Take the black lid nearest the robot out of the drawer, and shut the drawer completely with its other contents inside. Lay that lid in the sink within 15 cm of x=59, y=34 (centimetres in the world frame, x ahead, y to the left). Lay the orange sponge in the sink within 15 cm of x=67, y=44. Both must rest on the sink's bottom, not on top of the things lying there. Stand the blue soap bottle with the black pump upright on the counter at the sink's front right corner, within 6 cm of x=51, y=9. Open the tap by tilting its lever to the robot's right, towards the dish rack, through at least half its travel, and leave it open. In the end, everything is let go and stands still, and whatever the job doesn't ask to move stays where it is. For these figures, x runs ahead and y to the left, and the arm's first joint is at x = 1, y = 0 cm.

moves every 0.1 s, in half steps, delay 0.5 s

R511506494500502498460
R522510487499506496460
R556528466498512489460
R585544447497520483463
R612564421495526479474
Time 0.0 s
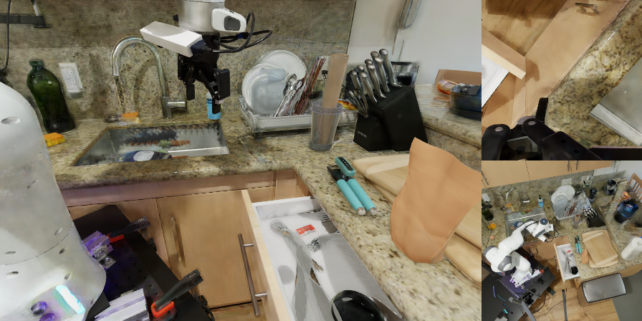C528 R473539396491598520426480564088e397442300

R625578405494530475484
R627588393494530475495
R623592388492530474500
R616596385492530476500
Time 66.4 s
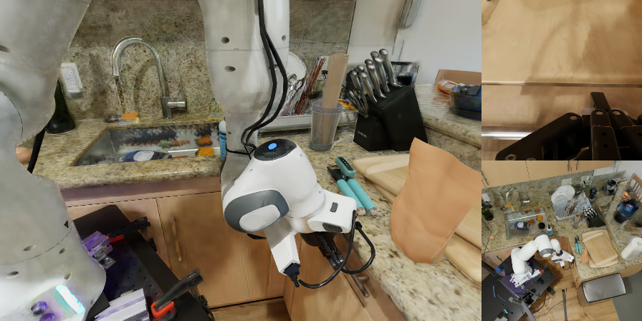C528 R552617347548587507484501599000e477470335

R416370608498472512500
R416374610498472510500
R416378606498470510500
R414386606498470510500
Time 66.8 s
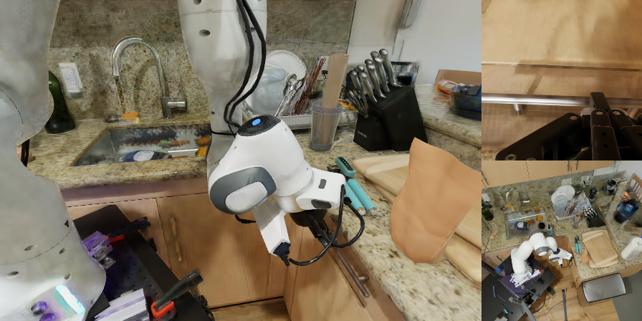C528 R547604353549586510479501598000e467460335

R417392602497468508500
R418396604497468508500
R422402609499466506500
R421408613499464506500
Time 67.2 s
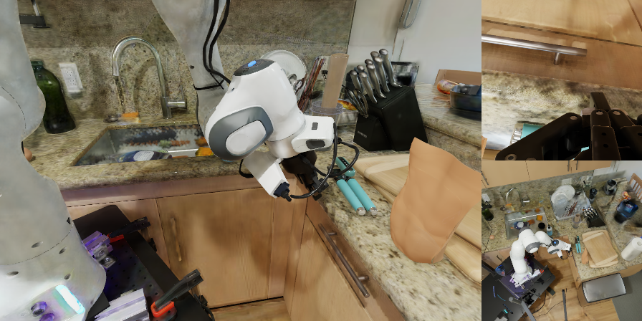C528 R543584373546587518464500593000e449447336

R420414619501462506500
R418422621501462506500
R418428622501460506500
R413438626503458507500
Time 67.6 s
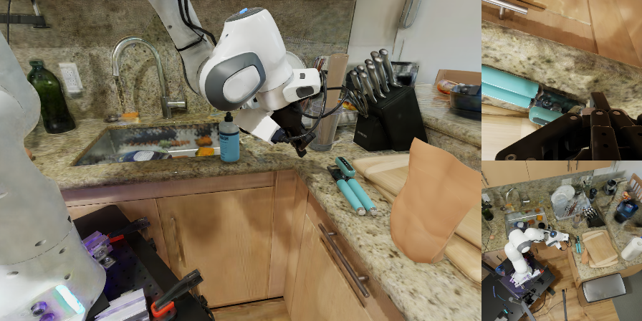C528 R536565393543587526449499586000e433441334

R410446629505456507500
R404458632505454507500
R399468636507452507500
R391486636507454505500
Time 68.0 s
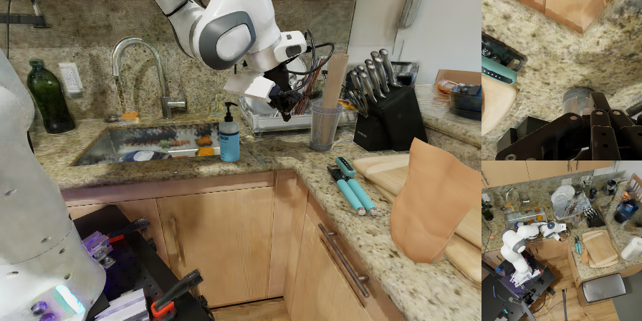C528 R528548414538586536433499574000e424439332

R389502638507454505500
R383520637507456505500
R381532637505458505500
R378540632505460505500
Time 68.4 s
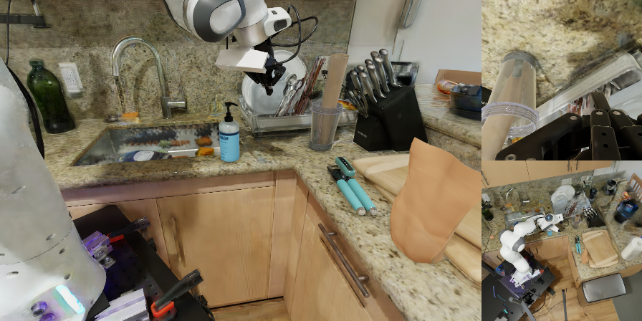C528 R517535436529584546418497557000e421439333

R376546630505464505500
R376550628506466503500
R376554628506468501500
R376558626508472501500
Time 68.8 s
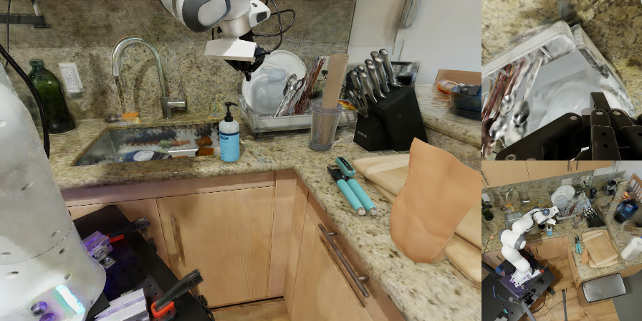C528 R503529456520581556408496539000e422439336

R375562626508472501500
R373566623506474501500
R373570621506476501500
R373572619506476499500
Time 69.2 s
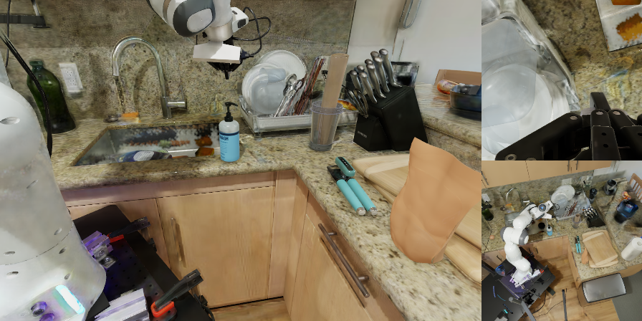C528 R483531479507578562402495517000e425442345

R373574619507476497500
R374576617507478497500
R373578619507478497500
R376578614504480499500
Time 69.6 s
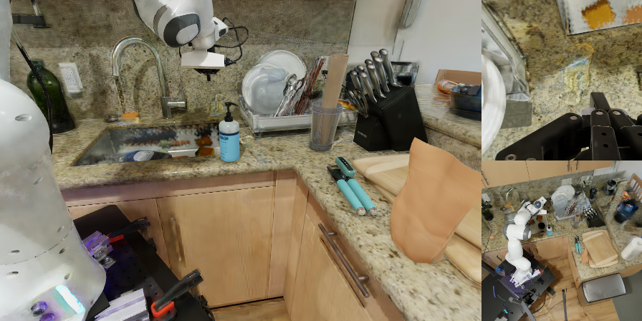C528 R463536498498576566400495502000e428447356

R383576609504484501500
R402570594504488501500
R416562580504492501500
R442552558
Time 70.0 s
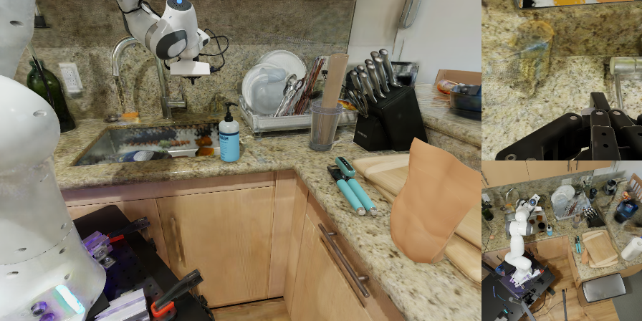C528 R444542516491573568401498489000e429455369

R461544538500498502500
R479536519
R491530507
R494528497
